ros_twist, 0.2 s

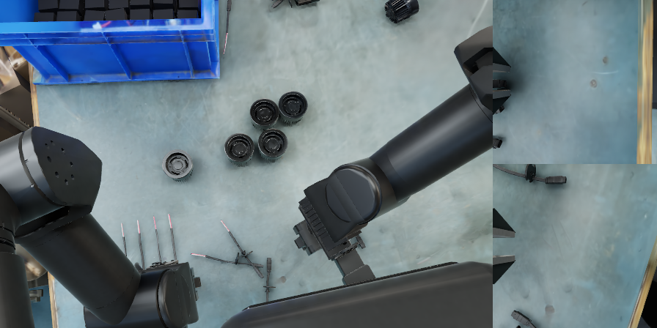R 217 -94 56, -4 0 -100, -30 95 1, 19. L 186 175 21, 11 0 -99, -1 100 0, 19. Camera 164 47 955, 24 -5 -97, -19 -98 0

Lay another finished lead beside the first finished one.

right_twist: {linear: {x: 0.042, y: 0.237, z: -0.003}, angular: {x: 0.00, y: -0.09, z: 0.14}}
right_gripper: {position: 0.020}
left_twist: {linear: {x: -0.008, y: 0.028, z: 0.099}, angular: {x: -0.01, y: 0.02, z: 0.04}}
left_gripper: {position: 0.020}
